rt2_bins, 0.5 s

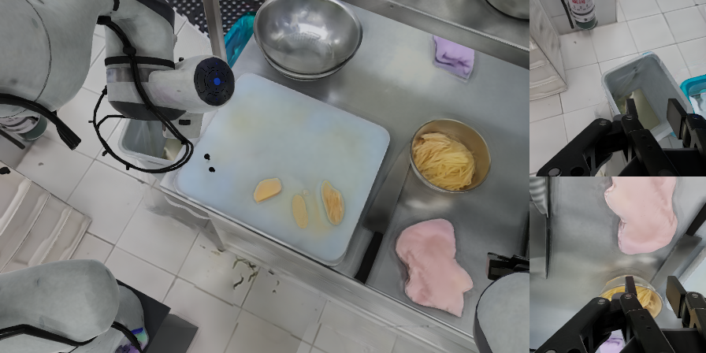R 375 -279 244, 33 13 -94, -34 94 1, 34. L 446 430 115, 15 62 -77, 97 -24 0, 34. Camera 127 11 876, 31 15 -94, 44 -90 0

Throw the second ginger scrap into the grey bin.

0 128 128 128 128 128 128 156 115 81 127 99 135 161 156
